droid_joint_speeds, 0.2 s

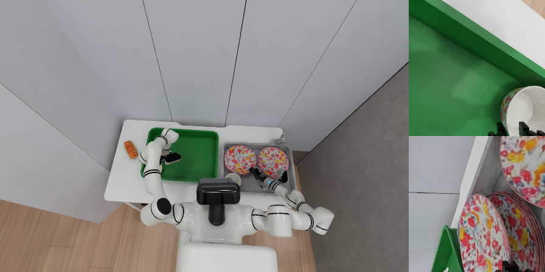R joints 3 75 -141 -75 6 -28 127, 342 -225 93, 65 58 -49, -37 -32 -87, 2. L joints -71 -80 175 43 72 70 -50, 358 347 94, -15 24 -96, -47 84 29, 23. Camera -120 48 1435, 46 3 -89, 6 -100 0

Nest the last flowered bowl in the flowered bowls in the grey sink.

[0.00, 0.00, 0.00, 0.00, 0.00, 0.00, 0.00, 1.00, 0.03, -0.02, -0.08, -0.03, 0.08, 0.03, 0.01, 0.59]
